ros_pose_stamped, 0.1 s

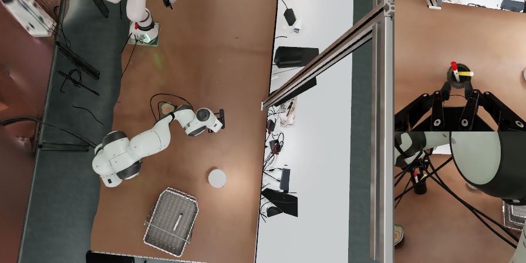R 580 328 170, 27 3 -96, 18 -98 2, 31. Camera 498 129 1531, -1 10 -100, 99 11 0
pose: {position: {x: 0.5802, y: 0.3283, z: 0.1700}, orientation: {x: -0.986, y: -0.093, z: -0.135, w: 0.005}}
gripper: {position: 0.0306}

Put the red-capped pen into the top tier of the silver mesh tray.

pose: {position: {x: 0.5829, y: 0.3340, z: 0.1692}, orientation: {x: -0.986, y: -0.100, z: -0.133, w: 0.010}}
gripper: {position: 0.0311}
